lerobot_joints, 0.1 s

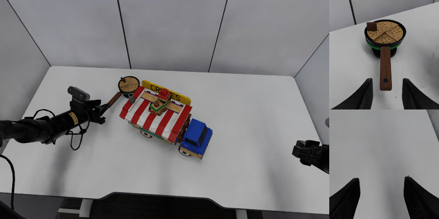R joints -11 47 -44 1 50 -2, 233 -344 258, 66 -10 -75, -16 -99 -1, 47. L joints 8 104 -40 52 -40 -25, 426 255 100, 78 -39 -48, -45 -89 0, 31. Camera 20 -8 695, 56 4 -83, 7 -100 0
{"right_j1.pos": -10.8, "right_j2.pos": 46.8, "right_j3.pos": -44.4, "right_j4.pos": 1.1, "right_j5.pos": 50.4, "right_j6.pos": -1.8, "right_grip.pos": 48, "left_j1.pos": 7.5, "left_j2.pos": 104.5, "left_j3.pos": -40.4, "left_j4.pos": 51.6, "left_j5.pos": -39.7, "left_j6.pos": -25.2, "left_grip.pos": 31}

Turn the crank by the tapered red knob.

{"right_j1.pos": -10.8, "right_j2.pos": 46.8, "right_j3.pos": -44.4, "right_j4.pos": 1.1, "right_j5.pos": 50.4, "right_j6.pos": -1.8, "right_grip.pos": 48, "left_j1.pos": 12.1, "left_j2.pos": 96.6, "left_j3.pos": -36.5, "left_j4.pos": 61.4, "left_j5.pos": -39.7, "left_j6.pos": -33.2, "left_grip.pos": 33}
